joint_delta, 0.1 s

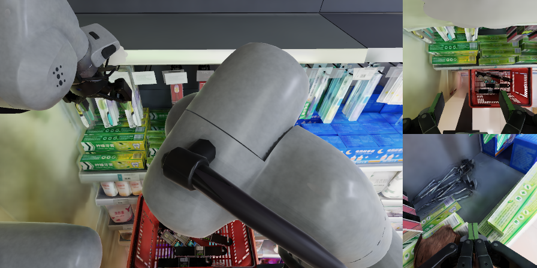R joints -81 -40 118 -162 36 201 57, 476 -230 109, 67 -37 -65, -61 -77 -20, 1. L joints -4 -62 -9 -161 -4 125 -8, 345 211 377, 46 0 -89, 1 -100 0, 88. Camera -151 0 733, 73 -5 -68, -5 -100 1

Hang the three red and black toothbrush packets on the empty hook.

R511489498509507487501499
